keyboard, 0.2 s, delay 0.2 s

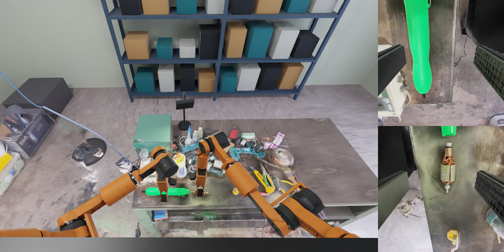R 51 838 384, -1 100 -1, 6 1 100, 72. L -107 837 361, -1 100 0, 1 0 -100, 73. Base. Camera 935, 0 72 69, 100 0 0

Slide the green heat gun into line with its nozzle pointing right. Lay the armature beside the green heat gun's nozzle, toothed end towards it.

R> d1 f3 w1 L> d2 r3 w8 i2 x15
